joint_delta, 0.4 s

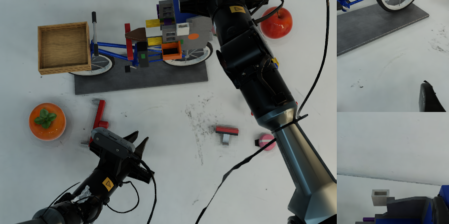R joints 27 117 -122 -29 39 30, 563 -80 330, 89 12 -44, 14 -99 1, 14. L joints -37 102 -31 -11 -40 -1, 342 60 78, 76 -45 -47, -48 -87 6, 19. Camera 96 -8 934, 34 1 -94, 2 -100 0

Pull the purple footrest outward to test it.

R495483553472451537486 L500500500500500500501
